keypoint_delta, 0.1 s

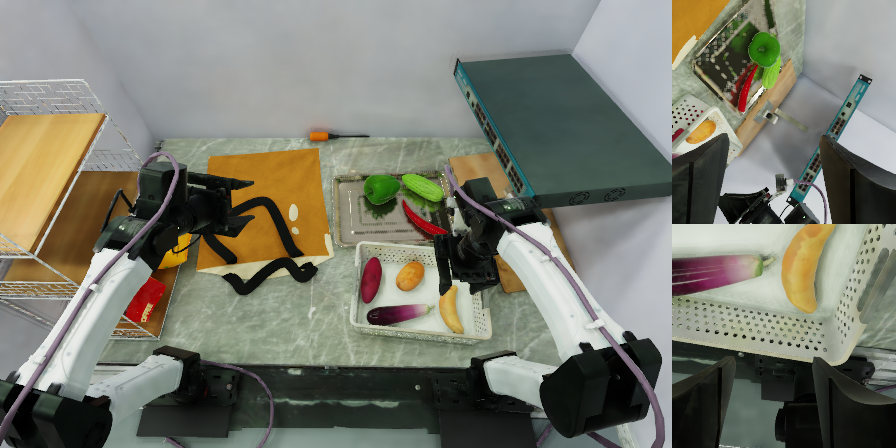R 230 728 320, -8 99 14, 100 7 4, 56. L -192 615 459, 32 59 74, 7 -80 60, 64. Camera 888, -2 84 55, 100 2 0

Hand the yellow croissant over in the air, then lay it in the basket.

R500494498493498503502500504 L500500500500496503500503497
